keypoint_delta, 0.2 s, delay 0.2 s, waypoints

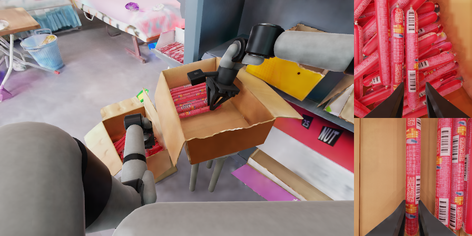R 111 381 420, -26 96 -15, -25 9 97, 14. L -148 681 468, 1 96 27, 98 -6 18, 25. Base. Camera 864, 0 72 69, 100 0 0

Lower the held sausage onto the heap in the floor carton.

R515418491463495535465485519 L495422480508489526499493528 B500500500
